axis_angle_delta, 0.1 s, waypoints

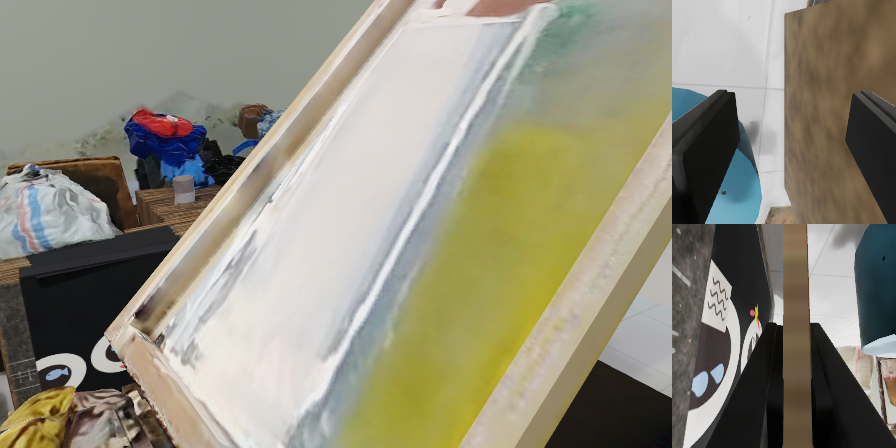R -101 -502 344, 74 28 -61, -35 93 0, 6. L 456 -82 622, 12 -29 -95, 34 -89 31, 46. Camera 940 1679 1394, -32 -88 -34, -94 34 0

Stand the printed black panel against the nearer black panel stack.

right position: 0.7 -1.8 0.0; rotation: 0.91 0.37 0.18 2.6; gripper: 0.0
left position: 0.0 0.0 0.0; rotation: 0.61 -0.02 0.80 0.8; gripper: 4.7
